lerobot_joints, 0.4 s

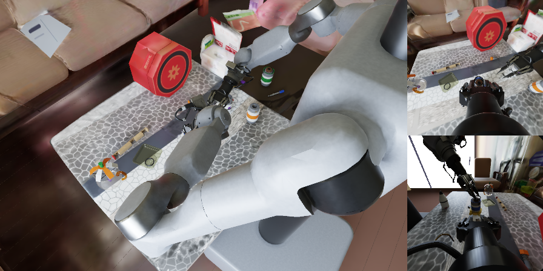R joints -8 51 -74 46 58 38 -56, 457 -128 117, 0 89 -46, 100 0 0, 27. L joints 17 -59 57 -102 -88 21 -54, 463 -19 149, 55 -25 -80, -40 -92 1, 39. Camera 28 449 992, 36 -46 -82, -79 -62 0
{"right_j1.pos": -8.0, "right_j2.pos": 50.5, "right_j3.pos": -74.0, "right_j4.pos": 46.4, "right_j5.pos": 58.1, "right_j6.pos": 38.0, "right_j7.pos": -55.9, "right_grip.pos": 31, "left_j1.pos": 16.9, "left_j2.pos": -59.0, "left_j3.pos": 57.2, "left_j4.pos": -101.8, "left_j5.pos": -88.0, "left_j6.pos": 20.7, "left_j7.pos": -54.0, "left_grip.pos": 44}

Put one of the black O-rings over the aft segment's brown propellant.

{"right_j1.pos": -8.0, "right_j2.pos": 50.5, "right_j3.pos": -74.0, "right_j4.pos": 46.4, "right_j5.pos": 58.1, "right_j6.pos": 38.0, "right_j7.pos": -55.9, "right_grip.pos": 31, "left_j1.pos": 16.7, "left_j2.pos": -58.4, "left_j3.pos": 58.1, "left_j4.pos": -102.5, "left_j5.pos": -88.2, "left_j6.pos": 19.9, "left_j7.pos": -54.2, "left_grip.pos": 0}
